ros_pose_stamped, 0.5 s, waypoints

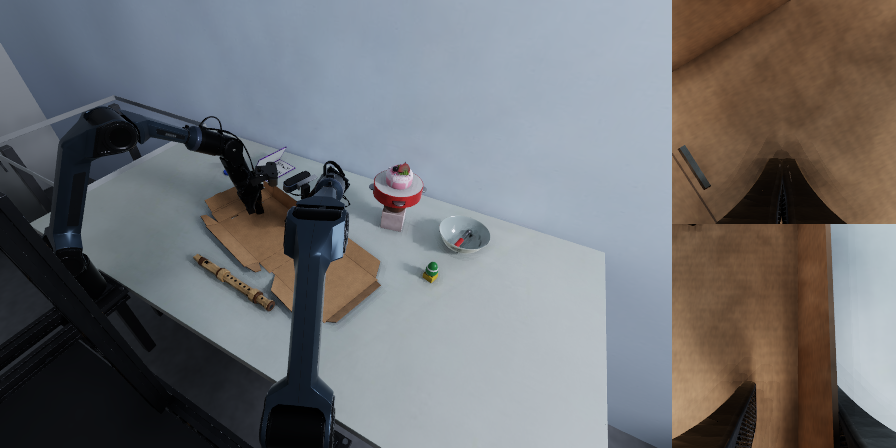R 463 30 22, 15 55 -82, 96 -27 0, 32. L 431 167 16, 18 -14 -97, -72 -70 -3, 0. Camera -109 -429 657, 63 39 -67, 52 -85 0
right_pose: {position: {x: 0.4634, y: 0.0303, z: 0.0218}, orientation: {x: -0.761, y: -0.577, z: -0.236, w: 0.180}}
right_gripper: {position: 0.0322}
left_pose: {position: {x: 0.4313, y: 0.1670, z: 0.0156}, orientation: {x: 0.914, y: -0.389, z: 0.110, w: 0.029}}
left_gripper: {position: 0.0000}

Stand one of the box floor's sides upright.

right_pose: {position: {x: 0.4729, y: 0.0267, z: 0.0228}, orientation: {x: -0.761, y: -0.577, z: -0.238, w: 0.179}}
right_gripper: {position: 0.0000}
left_pose: {position: {x: 0.4315, y: 0.1707, z: 0.0283}, orientation: {x: 0.916, y: -0.385, z: 0.110, w: 0.027}}
